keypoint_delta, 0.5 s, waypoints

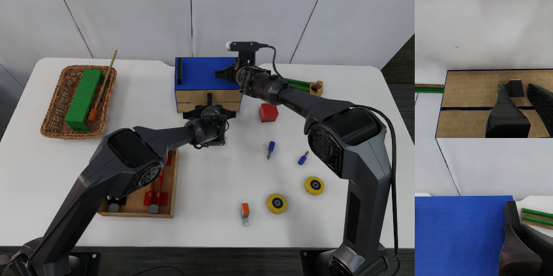R 120 586 566, -3 64 77, 100 0 4, 14. L 25 686 475, -4 70 71, -100 0 -5, 36. Camera 733, 3 88 47, 100 -3 0

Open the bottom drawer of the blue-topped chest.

R500500500514500501486500500 L501503502509503499498501498
